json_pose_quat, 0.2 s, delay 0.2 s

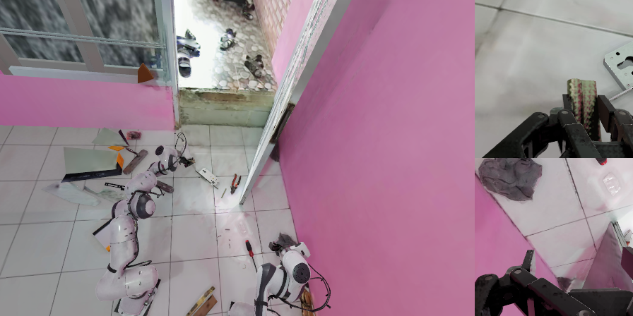R 349 -358 397, 48 0 -88, -1 100 -1, 87. L 849 330 91, 43 -44 -79, -78 -61 -8, 33. Camera 2 2 1565, 56 0 -83, 24 -96 17
{"right": {"position": [0.349, -0.358, 0.397], "rotation": [0.249, -0.007, 0.968, -0.003], "gripper": 0.087}, "left": {"position": [0.849, 0.330, 0.091], "rotation": [0.106, 0.844, -0.426, 0.307], "gripper": 0.033}}

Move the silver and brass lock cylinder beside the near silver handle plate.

{"left": {"position": [0.808, 0.367, 0.086], "rotation": [0.111, 0.837, -0.441, 0.306], "gripper": 0.000}}
